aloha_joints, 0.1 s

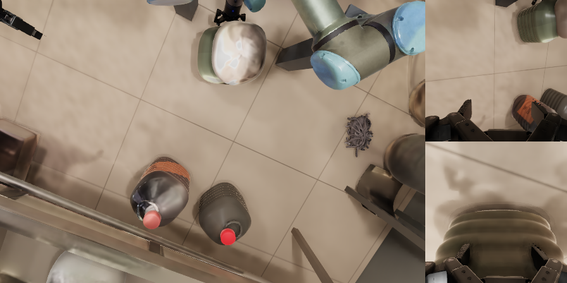R joints 144 15 87 -162 -68 212, -26 66 113, -57 -16 -80, 30 -96 -2, 88. L joints 206 -59 114 -129 -71 -65, -402 621 637, -18 -41 -89, 1 -91 42, 87. Camera -314 85 1531, -18 -14 -97, 43 -90 5
[3.591, -1.022, 1.995, -2.243, -1.231, -1.127, 0.99, 2.513, 0.265, 1.516, -2.835, -1.189, 3.693, 1.00]

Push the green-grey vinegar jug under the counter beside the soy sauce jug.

[3.591, -1.022, 1.995, -2.243, -1.231, -1.127, 0.99, 2.517, 0.266, 1.521, -2.838, -1.183, 3.696, 1.00]
